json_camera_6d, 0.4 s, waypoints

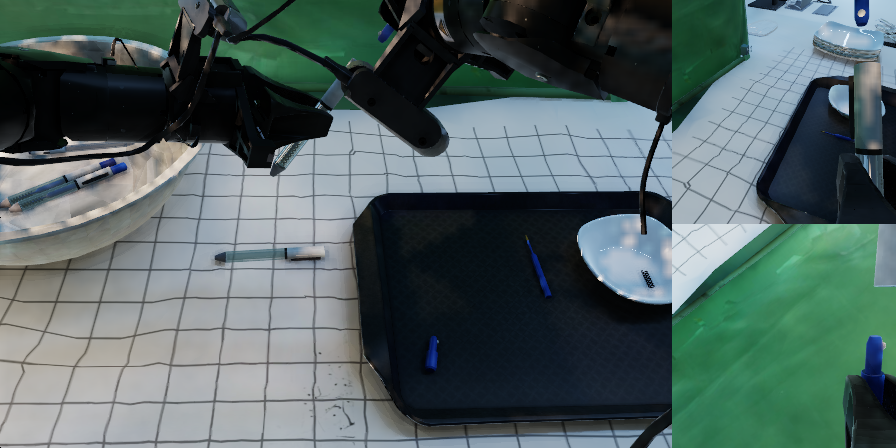R 58 -174 454, -20 -34 92, -79 -50 -36, 10. L -21 -97 491, 88 -4 47, 39 63 -67, 13. Camera 518, 3 -67 -74
{"right": {"position": [0.058, -0.174, 0.454], "rotation": [-0.580, 0.796, 0.174, -0.791, -0.498, -0.355], "gripper": 0.010}, "left": {"position": [-0.021, -0.097, 0.491], "rotation": [0.275, -0.774, -0.570, 0.387, 0.632, -0.672], "gripper": 0.013}}

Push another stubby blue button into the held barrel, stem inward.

{"right": {"position": [0.048, -0.168, 0.452], "rotation": [-0.590, 0.787, 0.179, -0.780, -0.498, -0.378], "gripper": 0.000}, "left": {"position": [-0.021, -0.097, 0.491], "rotation": [0.274, -0.774, -0.571, 0.387, 0.632, -0.671], "gripper": 0.000}}
